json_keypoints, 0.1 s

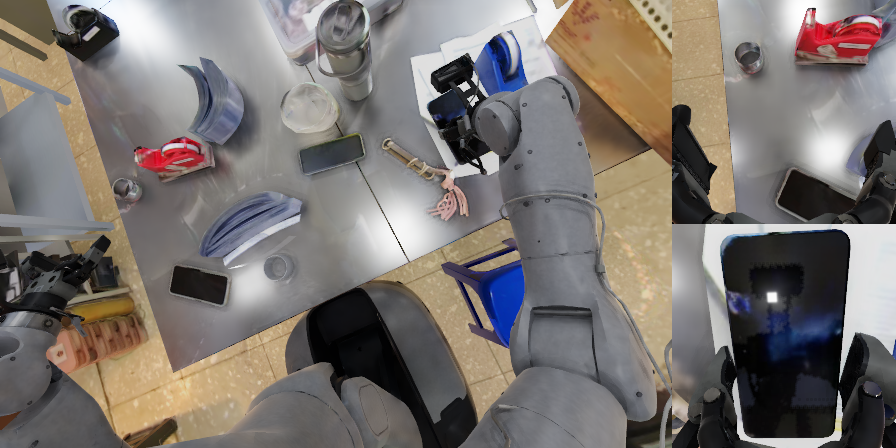R 377 -547 13, 40 0 -92, 0 -100 0, 86. L 459 237 235, 82 -14 -56, -17 -99 -1, 121. Camera 197 -310 682, 16 16 -97, -43 -88 -21
{"right": {"points": [329.6, -546.9, 123.5, 377.3, -493.4, 13.5, 377.2, -599.6, 13.1]}, "left": {"points": [361.4, 253.0, 302.4, 447.4, 167.3, 234.5, 471.4, 305.8, 235.7]}}

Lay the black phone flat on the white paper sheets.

{"right": {"points": [331.6, -546.5, 121.1, 380.2, -502.0, 11.6, 380.3, -590.1, 11.3]}}
